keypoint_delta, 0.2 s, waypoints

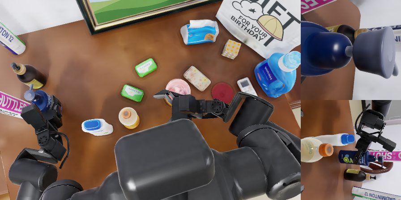R 9 828 132, -91 42 1, 2 0 100, 95. L -382 921 183, -36 51 78, 91 0 42, 61. Camera 1060, 0 98 21, 100 0 0

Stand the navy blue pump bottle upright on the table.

R500500500500500496500500505 L499496501464498485536498518
